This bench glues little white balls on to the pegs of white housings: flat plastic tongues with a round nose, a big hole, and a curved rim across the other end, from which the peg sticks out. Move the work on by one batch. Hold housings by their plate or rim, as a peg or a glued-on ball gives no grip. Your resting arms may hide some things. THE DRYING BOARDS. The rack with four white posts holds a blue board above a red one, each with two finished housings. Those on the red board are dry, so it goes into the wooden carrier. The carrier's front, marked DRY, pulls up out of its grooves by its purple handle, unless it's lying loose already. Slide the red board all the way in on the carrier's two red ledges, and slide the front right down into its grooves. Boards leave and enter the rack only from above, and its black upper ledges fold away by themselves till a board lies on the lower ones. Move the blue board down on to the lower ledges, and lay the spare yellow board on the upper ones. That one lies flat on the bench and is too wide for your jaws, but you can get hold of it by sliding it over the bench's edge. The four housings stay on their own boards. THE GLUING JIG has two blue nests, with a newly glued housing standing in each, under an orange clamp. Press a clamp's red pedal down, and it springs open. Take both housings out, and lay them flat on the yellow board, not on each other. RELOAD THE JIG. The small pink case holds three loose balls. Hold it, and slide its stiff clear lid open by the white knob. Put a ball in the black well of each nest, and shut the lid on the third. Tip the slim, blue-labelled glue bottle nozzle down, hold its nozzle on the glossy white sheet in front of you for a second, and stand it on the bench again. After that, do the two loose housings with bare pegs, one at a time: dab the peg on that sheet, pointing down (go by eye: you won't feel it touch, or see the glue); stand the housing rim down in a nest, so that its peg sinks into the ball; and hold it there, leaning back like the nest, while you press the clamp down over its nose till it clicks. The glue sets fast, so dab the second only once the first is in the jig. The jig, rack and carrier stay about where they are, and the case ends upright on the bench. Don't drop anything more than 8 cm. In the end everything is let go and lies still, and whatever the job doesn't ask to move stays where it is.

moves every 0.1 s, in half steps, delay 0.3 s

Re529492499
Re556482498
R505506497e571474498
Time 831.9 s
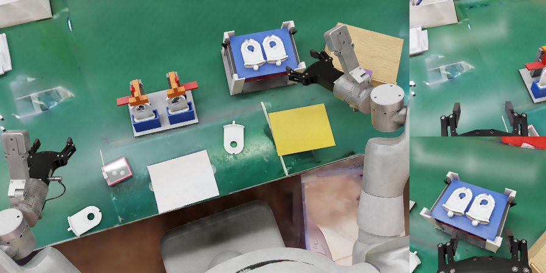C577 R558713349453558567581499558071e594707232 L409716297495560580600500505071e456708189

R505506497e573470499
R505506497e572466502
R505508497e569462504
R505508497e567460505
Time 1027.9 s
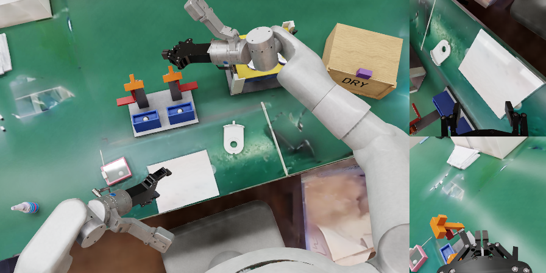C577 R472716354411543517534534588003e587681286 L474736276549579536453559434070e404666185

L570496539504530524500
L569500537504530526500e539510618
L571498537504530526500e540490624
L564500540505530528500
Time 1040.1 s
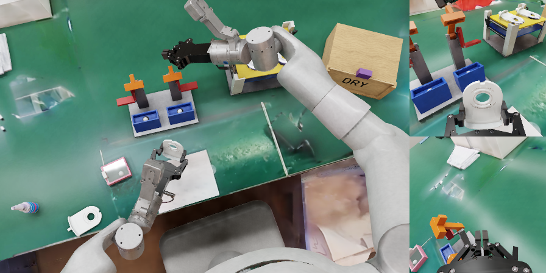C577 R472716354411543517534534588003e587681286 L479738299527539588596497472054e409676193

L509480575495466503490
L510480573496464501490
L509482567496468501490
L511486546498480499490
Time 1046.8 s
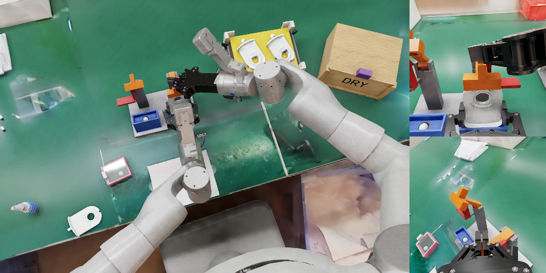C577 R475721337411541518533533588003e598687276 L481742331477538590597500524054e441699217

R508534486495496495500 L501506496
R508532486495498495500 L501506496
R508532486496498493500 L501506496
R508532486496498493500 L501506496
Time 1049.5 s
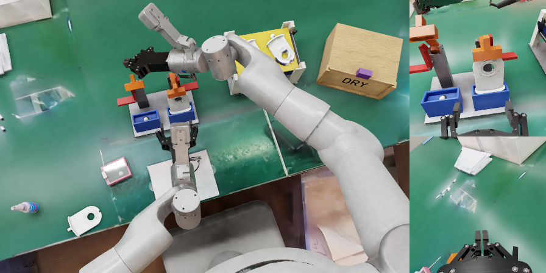C577 R447716348411543516533534588003e569681287 L480740315485547587599506515070e431697206

L456492472487514509500
L458494470486514507500
L455498459480520507500
L455492474487514509500
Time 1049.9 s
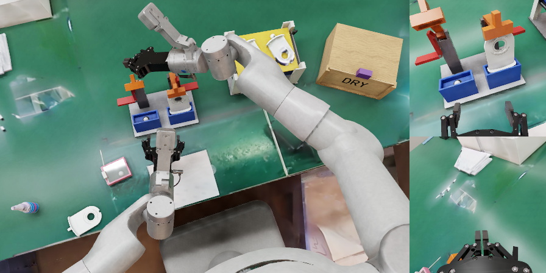C577 R447716348411543516533534588003e569681287 L471742306493558581599512500070e419688200

L458492472487514509500
L457498460481520509500
L458494470485514509500
L460494471486514507500
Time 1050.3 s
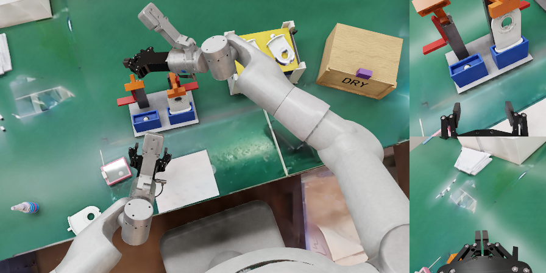C577 R447716348411543516533534588003e569681287 L463742299498568574598517487070e411679195

L455498459481520508500
L456498470485514509500
L458498470485516509500
L457500458481522509500
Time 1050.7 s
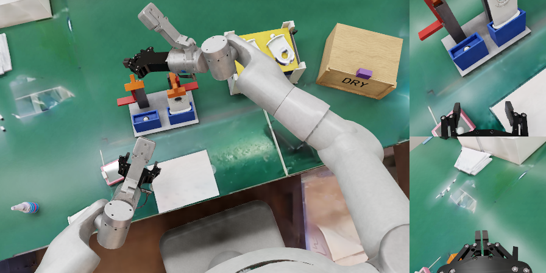C577 R447716348411543516533534588003e569681287 L456743290505578562594518470070e405668191

L456496470485514509500
L460498471485514509500
L453502461481520509500
L456500470485514509500
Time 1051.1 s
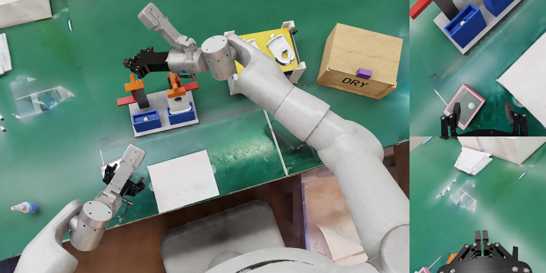C577 R447716348411543516533534588003e569681287 L448744282508585552588518457070e401660187

L456498470485514509500
L453500459479520509500
L458498470485512509500
L460498473487514509500
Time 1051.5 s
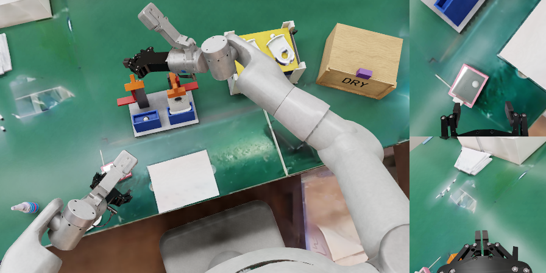C577 R447716348411543516533534588003e569681287 L441745275508591540582517445070e400654185

L454502457479522509500
L458500470485514509500
L463500476488512507500
L464502466483516508500
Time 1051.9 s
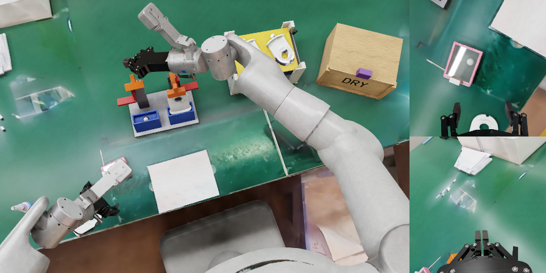C577 R447716348411543516533534588003e569681287 L432746265508597524572511431070e399650183

L461500469485514509500
L479498486493508504500
L480498489493506502500
L479500486493508504500
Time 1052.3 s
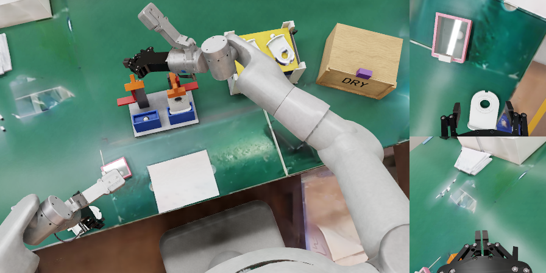C577 R447716348411543516533534588003e569681287 L425747258504599511563506423070e399648183

L479500486493508504500
L484498490495506503500e498488506
L487498494497506503500
L486496496497504503500
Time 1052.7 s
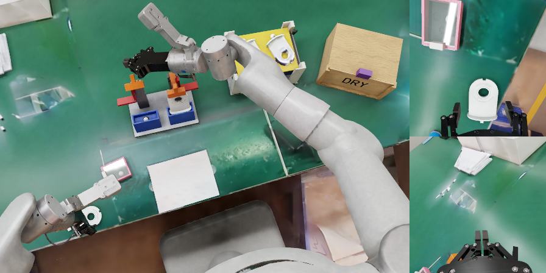C577 R447716348411543516533534588003e569681287 L421747255503600506559503420070e399647183

L489498495498504501500
L491498496498504501500
L489498495497504503500
L490498497
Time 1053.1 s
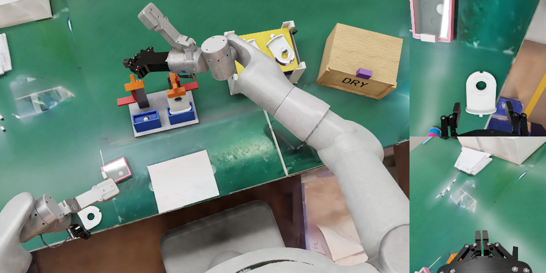C577 R447716348411543516533534588003e569681287 L419747252501600501556501417070e399645184

L496498501
hold
hold
hold
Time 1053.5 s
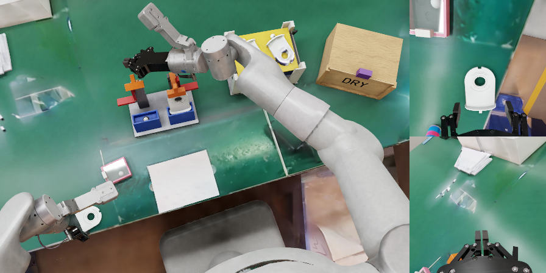C577 R447716348411543516533534588003e569681287 L417747251500600499554500416070e399645184

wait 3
L500520500498502499500
L500536500
L501542496
L501534496
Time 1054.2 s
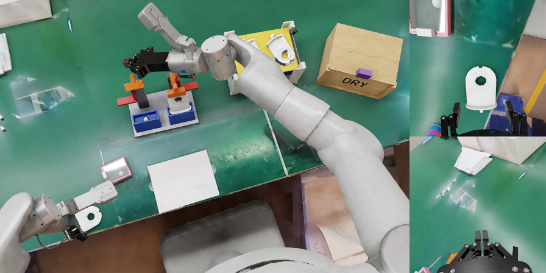C577 R447716348411543516533534588003e569681287 L417748251500600500554500416070e399645184

L501522496
L503518497
L503518497
L503518497
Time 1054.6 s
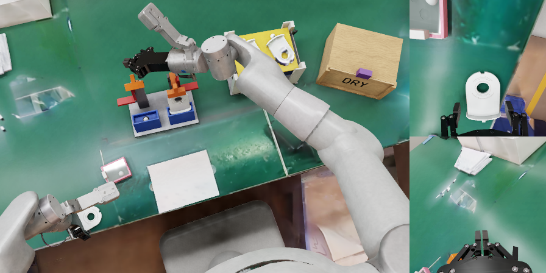C577 R447716348411543516533534588003e569681287 L416754251500600499553500415070e399647187

L503516497
L503514497
L503514497
L502514499
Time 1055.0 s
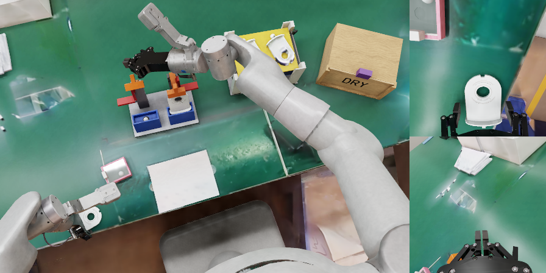C577 R447716348411543516533534588003e569681287 L416757251500600499553500415070e399649188

L502510499
L503506497
L503504497
L503504497
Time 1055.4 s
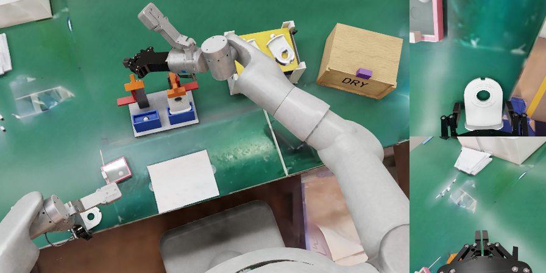C577 R447716348411543516533534588003e569681287 L416759251500600499553500415070e399649188

L502502499
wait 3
L501502498501500498460
L501502498501500498460
L499500498500500500460
L498500499499500502460
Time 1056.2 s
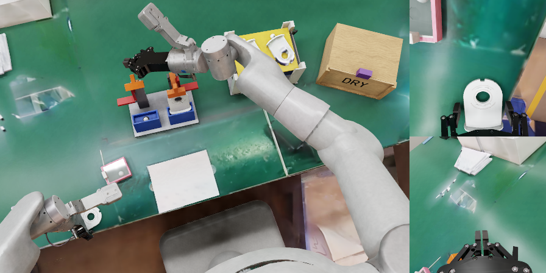C577 R447716348411543516533534588003e569681287 L416759251500600499553499415070e399650189

L498500499499500502460
L502500501500500500460
hold
hold
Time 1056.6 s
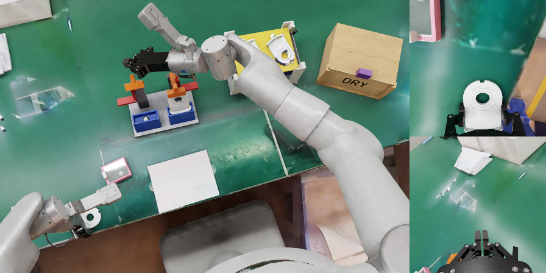C577 R447716348411543516533534588003e569681287 L416760251500600499553499415054e399649188

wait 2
L512470503505500495490
L523442508511498490490
L533450517517496484490
L542474520520494478490
L550488515523492477490
L556490515523492475490
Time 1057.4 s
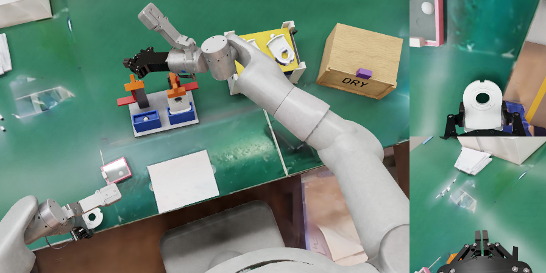C577 R447716348411543516533534588003e569681287 L420754252506600504554500416054e399647184

L560492514524492473490
L558492515524492473490
L559494511524492473490
L560496510522492473490
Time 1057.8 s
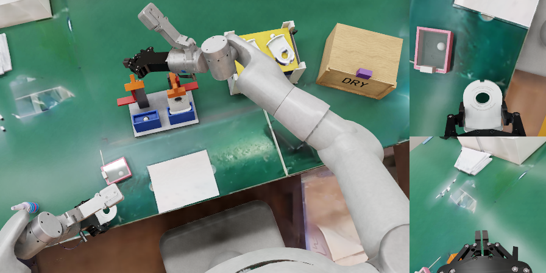C577 R447716348411543516533534588003e569681287 L432750256523595521559504419054e399644178

L560496510522492473490
L559496511522492473490
L560498510522492473490
L561496510522492471490
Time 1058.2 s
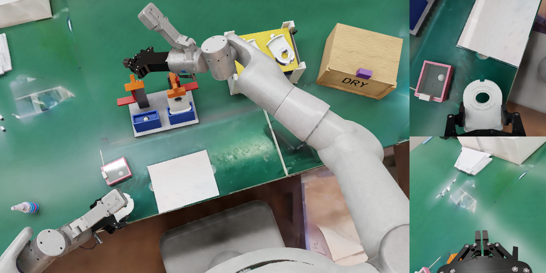C577 R447716348411543516533534588003e569681287 L445748260539583539564506424054e400644176

L561498510522492471490
L559498511522492473490
L561498510522492473490
L561498510522492473490
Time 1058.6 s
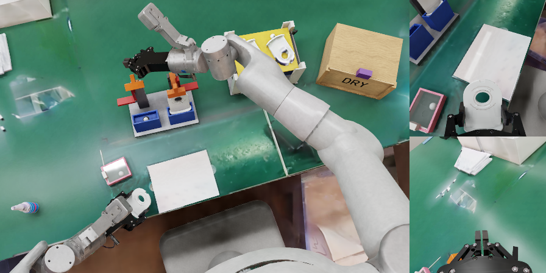C577 R447716348411543516533534588003e569681287 L458746264552565556570505429054e400647177

L558500509521494475490
L550502507518494478490
L534504503510496484490
L527510501507498489490
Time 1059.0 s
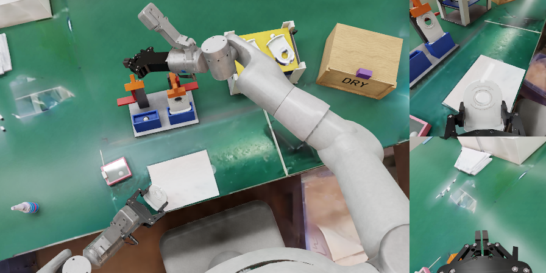C577 R447716348411543516533534588003e569681287 L468744267559545567574503433054e401654181

L521512506508498492490
L522514504508498492490
L510510501503498495490
L502512499
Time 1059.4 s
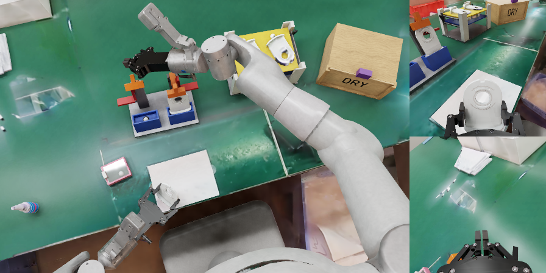C577 R447716348411543516533534588003e569681287 L477744269561529574577500436054e403663185

L498512499
L501514498
L501514498
L501514498e503506513
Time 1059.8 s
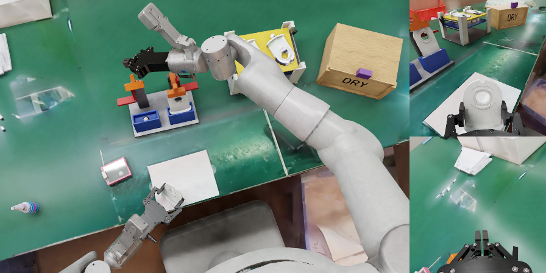C577 R447716348411543516533534588003e569681287 L479746270561525575578499437054e404667187

L500514500e503506513
L498506501
hold
hold
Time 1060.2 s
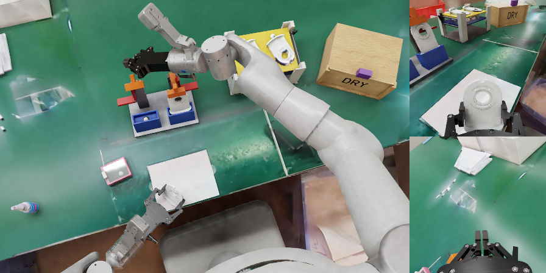C577 R447716348411543516533534588003e569681287 L479749269561526575578499437054e405669188

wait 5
L499504502
L499508504
L501506502
L499506502
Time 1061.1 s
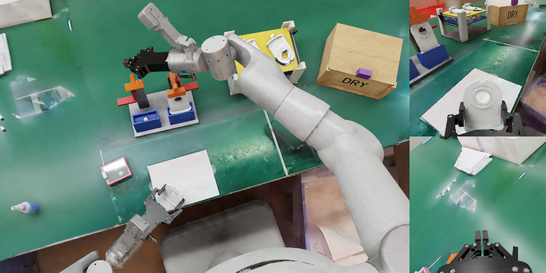C577 R447716348411543516533534588003e569681287 L479749269561526575578499437054e405669189

L496472509499496502490
L491438518499490502490
L482438543501478498490
L478462560501470498490
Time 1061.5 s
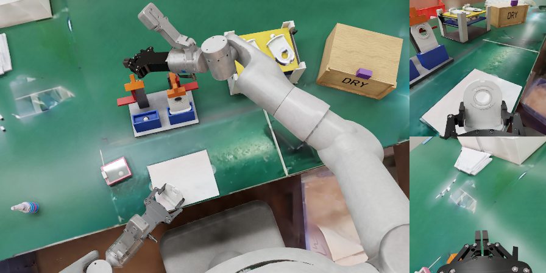C577 R447716348411543516533534588003e569681287 L479750270561525575577499437054e405669189

L478478567500468500490
L480480569500468500490
L489484549500480500490
L489484549501478498490
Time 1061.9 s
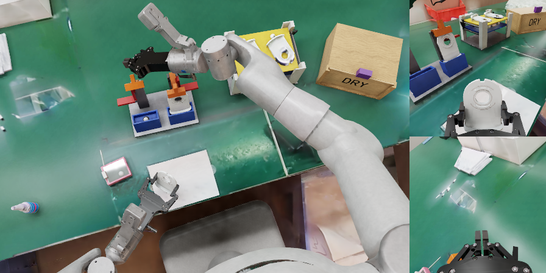C577 R447716348411543516533534588003e569681287 L474741279547527584587499451054e404665188

L477484562500470500490
L489484549501478498490
L489484549501478498490
L480486561500470500490
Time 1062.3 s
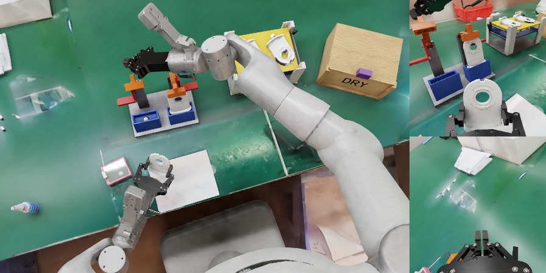C577 R447716348411543516533534588003e569681287 L470738290530528591595500469054e405669191

L491482551502480501490
L489484551500480500490
L473486561498470499490
L487482550502478499490
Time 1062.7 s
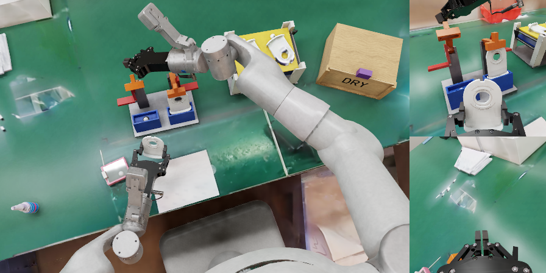C577 R447716348411543516533534588003e569681287 L466736300513528595599500487054e407674196

L487484550502478499490
L479490555498472499490
L486484552500478500490e523518547
L491492543500484500490e518512540
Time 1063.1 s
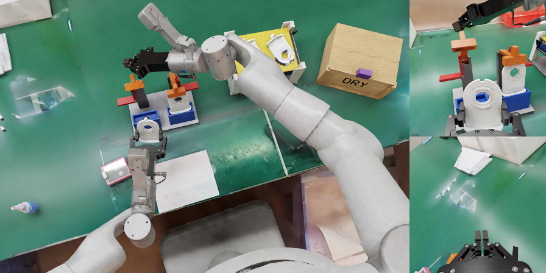C577 R447716348411543516533534588003e569681287 L463734309499528596600499501054e410678201

L490500537500488500490
L492502531498490499490
L492500523498492499490
L495504517
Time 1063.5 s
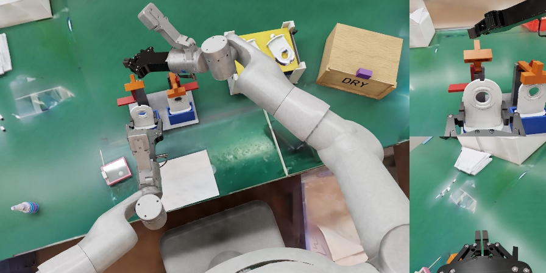C577 R447716348411543516533534588003e569681287 L459733318483530594598500518054e415682209

L496508514
L497510512498498499490
L499506510
L499506510
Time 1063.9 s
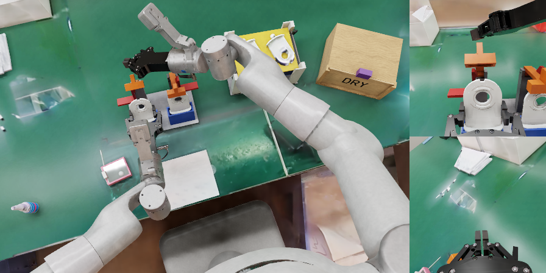C577 R447716348411543516533534588003e569681287 L458734323479531593597500522054e417683212

L497506510498500499490
L497508510
L498502508
L499500504
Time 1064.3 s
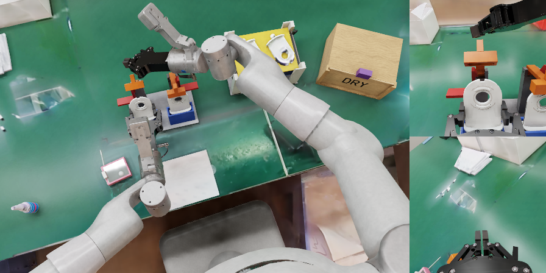C577 R447716348411543516533534588003e569681287 L457736325478532592597500523054e419684214

hold
hold
hold
hold
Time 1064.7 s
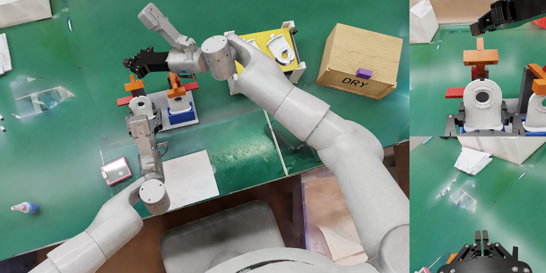C577 R447716348411543516533534588003e569681287 L457737326478532592597500523054e419684214

hold
L500508500496500499490
L500516500494500498490
L499514502
L499512502
L499510502
L500510500
L500508500502500501490
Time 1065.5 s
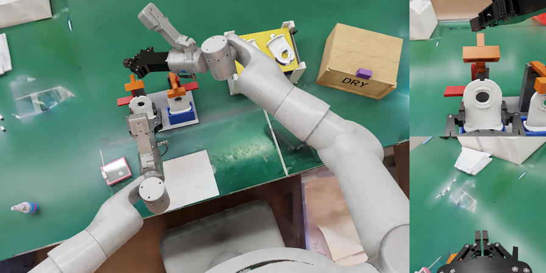C577 R447716348411543516533534588003e569681287 L457739326478535591597500523054e419684215

L500508500504500501490
L502510499508500502490
L503510497510500503490
L504512491510500503490
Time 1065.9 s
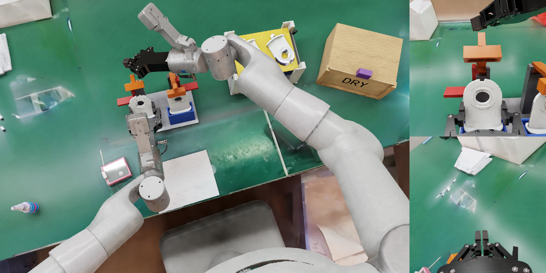C577 R447716348411543516533534588003e569681287 L456740327478533592597499524054e420685215

L504512486511500505490
L504514485509500504490
L504514485508500502490
L504510491
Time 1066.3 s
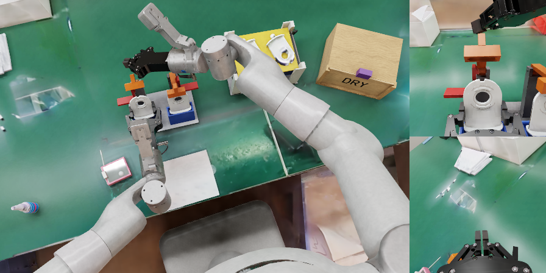C577 R447716348411543516533534588003e569681287 L456740327477525594597499524054e422687215

L504510493
L503506497
L501506496
L502506494
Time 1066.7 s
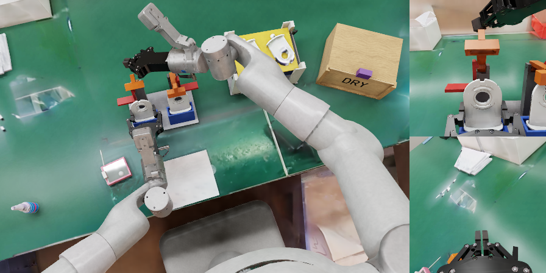C577 R447716348411543516533534588003e569681286 L457741326477520595597499524054e424689214

L502504494
L502504494
L503506495
L503506497
L503506497
L501506496
L501504496
L501504496
L501506496
L501506496
L501504496
L501504496
L501506496
L501506496
L501504496
L501504496
L501506496
L501506496
L501504496
L501504496
R508504477 L502504494
R514508456500502500500 L502504494
R518514449 L503506497
R517514453 L503506497
R515514458 L503506497
R514516462 L502504494
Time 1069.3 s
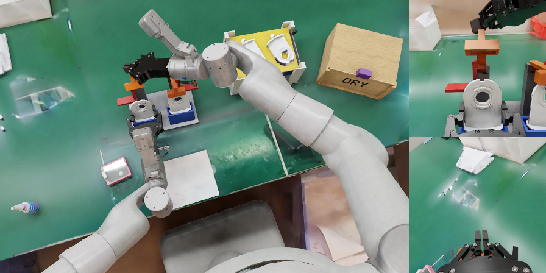C577 R448716343411543517533533588003e572683285 L457741325477519595597499524054e424689214

R513520468 L502504494
R512522472 L502506494
R510526478 L503506497
R509528482 L503506497
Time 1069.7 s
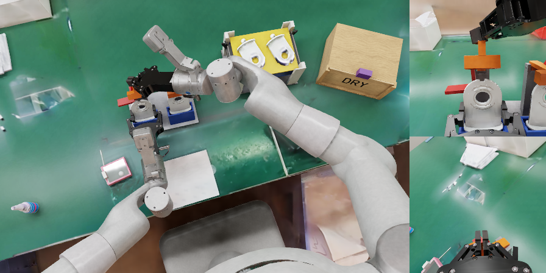C577 R450717335411542517533533588003e577687281 L457741326477519595597499524054e424689214

R508528486 L501506496
R507524489 L501506496
R506522493 L501506496
R506526491 L501504496
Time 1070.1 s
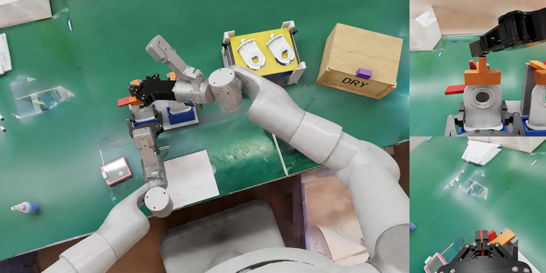C577 R451720332411542517533534588003e579689279 L457741326477519595597499524054e424689214

R507530489 L501504496
R507532487 L501504496
R508536486 L501504496
R510536486 L501504496
